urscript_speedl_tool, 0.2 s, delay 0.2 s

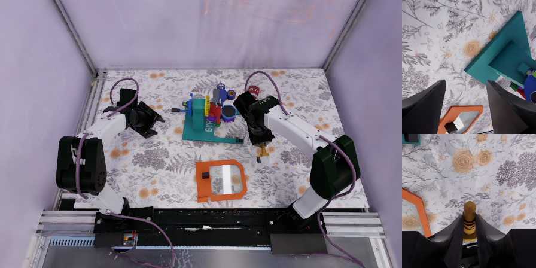R 215 833 458, 26 92 30, 96 -29 6, 16. L -187 868 558, 27 84 48, 56 -54 63, 50. Camera 965, -1 86 51, 100 1 0

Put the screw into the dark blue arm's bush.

speedl(in_tool([0.066, -0.103, -0.067, 0.09, 0.63, 0.28]), a=5) # right
rq_move(255) # right
speedl(in_tool([-0.051, -0.020, -0.006, 0.14, -0.60, -0.36]), a=5) # left
rq_move(103) # left
